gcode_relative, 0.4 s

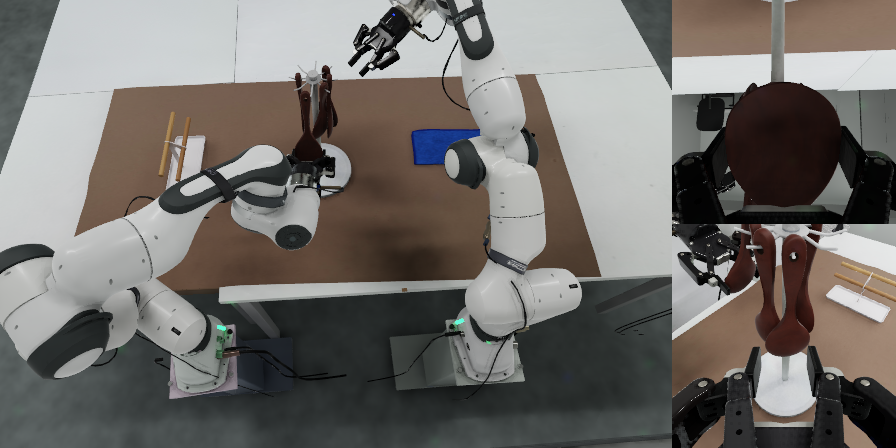R 591 -74 366, -53 71 -46, 80 60 2, 42. L 389 62 277, 90 -6 -43, 7 100 1, 76. Camera -240 -7 1156, 43 1 -90, -3 -100 -2

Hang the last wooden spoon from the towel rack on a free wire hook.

T1 G91 G1 X0.0 Y0.0 Z0.0 A0.0 B0.0 C0.0 S41.7
T2 G91 G1 X0.0 Y0.0 Z-0.1 A0.0 B0.0 C0.0 S35.0
